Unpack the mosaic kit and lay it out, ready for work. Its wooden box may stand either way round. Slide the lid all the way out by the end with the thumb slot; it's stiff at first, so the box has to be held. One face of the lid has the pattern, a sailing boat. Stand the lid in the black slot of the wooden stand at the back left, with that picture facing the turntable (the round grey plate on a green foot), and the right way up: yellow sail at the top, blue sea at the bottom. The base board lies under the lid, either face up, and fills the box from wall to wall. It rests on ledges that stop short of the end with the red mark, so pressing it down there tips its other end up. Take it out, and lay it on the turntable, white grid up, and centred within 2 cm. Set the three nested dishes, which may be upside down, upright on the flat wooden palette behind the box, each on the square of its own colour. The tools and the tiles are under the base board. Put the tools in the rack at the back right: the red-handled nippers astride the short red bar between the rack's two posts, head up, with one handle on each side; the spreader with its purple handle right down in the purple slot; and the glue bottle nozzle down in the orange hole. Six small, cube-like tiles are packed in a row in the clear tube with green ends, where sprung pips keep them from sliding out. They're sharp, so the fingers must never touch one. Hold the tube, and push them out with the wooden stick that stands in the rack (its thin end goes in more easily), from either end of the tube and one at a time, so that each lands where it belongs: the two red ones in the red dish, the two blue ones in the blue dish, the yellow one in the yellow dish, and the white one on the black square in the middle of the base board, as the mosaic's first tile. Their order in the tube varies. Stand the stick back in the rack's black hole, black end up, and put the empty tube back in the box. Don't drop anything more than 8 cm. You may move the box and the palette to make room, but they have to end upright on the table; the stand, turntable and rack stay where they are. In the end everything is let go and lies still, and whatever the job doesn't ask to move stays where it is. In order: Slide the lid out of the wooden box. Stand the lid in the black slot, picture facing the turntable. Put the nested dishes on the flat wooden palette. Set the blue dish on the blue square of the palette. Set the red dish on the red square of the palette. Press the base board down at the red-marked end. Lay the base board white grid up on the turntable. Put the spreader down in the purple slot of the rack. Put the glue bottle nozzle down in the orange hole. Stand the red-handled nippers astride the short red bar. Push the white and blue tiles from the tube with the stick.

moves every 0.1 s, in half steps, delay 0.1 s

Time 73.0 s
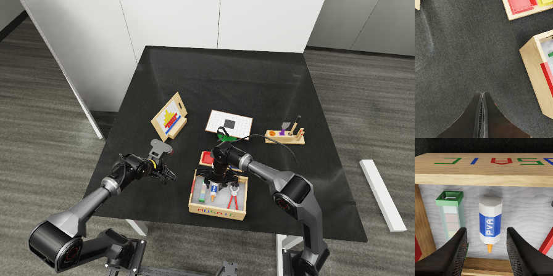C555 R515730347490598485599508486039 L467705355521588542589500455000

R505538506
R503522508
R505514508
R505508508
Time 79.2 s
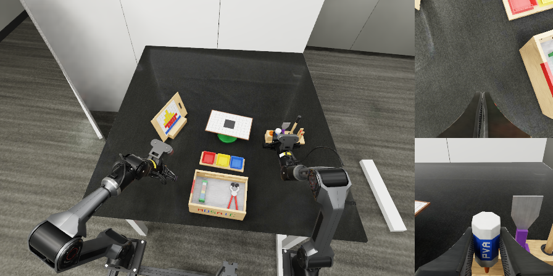C555 R588720414497517598600501503024 L467705355521588542589500455000

R498516564498500498490
R498530542
R498538524
R499544510
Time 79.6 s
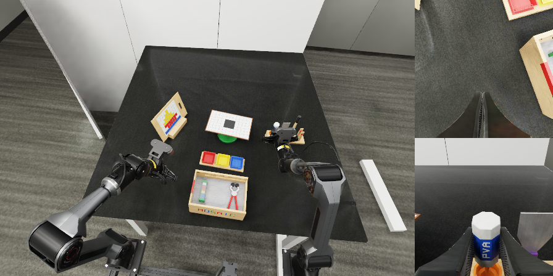C555 R588722423497517599600500503024 L467705355521588542589500455000

R501542506
R501532508
R499528508
R499522510
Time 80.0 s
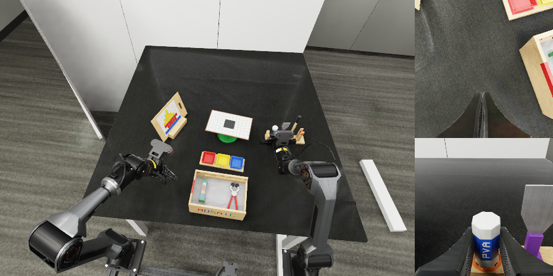C555 R588729423497518598600499503024 L467705355521588542589500455000

R499516512
R499516510
R499524506
R498522504
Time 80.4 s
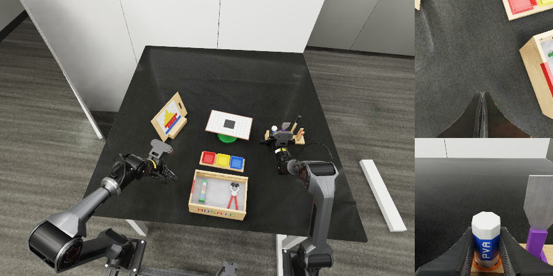C555 R588731424497517599600499503024 L467705355521588542589500455000

R500516504
R500510504
R498506504
R498506504
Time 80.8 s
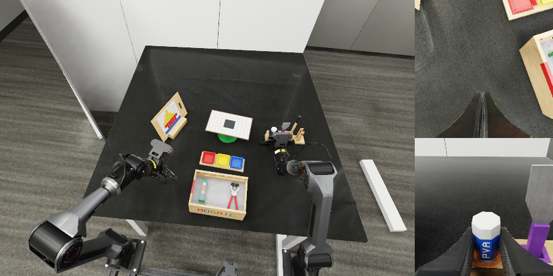C555 R588732424497517598600499503024 L467705355521588542589500455000

R500506504
R500504504
R500502502
hold
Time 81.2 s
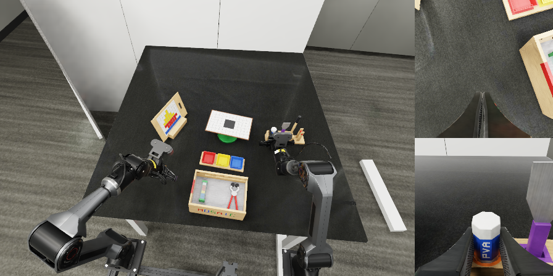C555 R588733425497517598600499503024 L467705355521588542589500455000

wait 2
R500502500498500500517
R500502500500500500517
R500502500500500500513
hold
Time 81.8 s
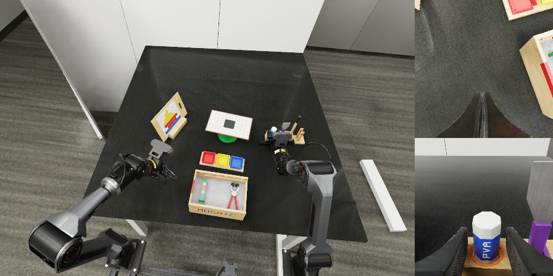C555 R588733425497518598600499503038 L467705355521588542589500455000

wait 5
R497496472
R497492446
R476480434492494505500
R454464436485490511500
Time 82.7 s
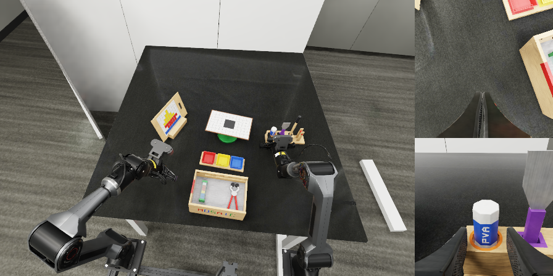C555 R589733418497520598600500503039 L467705355521588542589500455000

R416448441472480519500
R386448442460474524500
R379456425450472521500
R383464408443474517500
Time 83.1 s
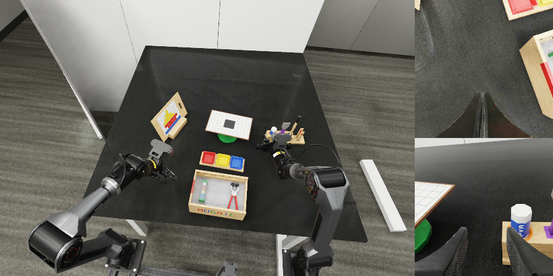C555 R576724411485532594599511512039 L467705355521588542589500455000

R403474386439480512500
R418480373436486508500
R437484363434492504500
R451486356434496500500
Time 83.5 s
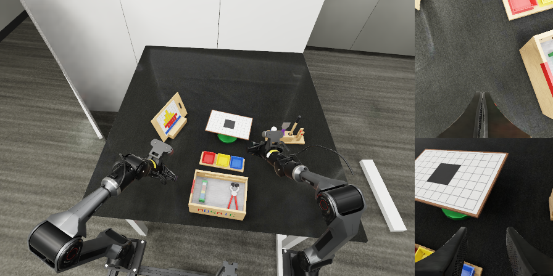C555 R559718391472562573596523516039 L467705355521588542589500455000

R466486350431504496500
R478486349431508490500
R482492351428510484500
R482496351426512483500
